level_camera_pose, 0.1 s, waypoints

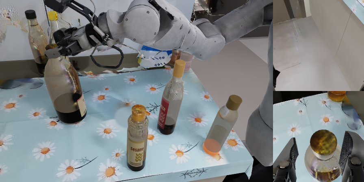R -197 283 487, -91 40 8, 9 1 100, 61. L 281 367 8, -95 25 17, 17 -2 98, 121. Camera 546, 4 65 76, 100 -6 0
R451571372409540508509501600061 L570592252405525517517498598121

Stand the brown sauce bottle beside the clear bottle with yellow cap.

R451572373408538499499501600062
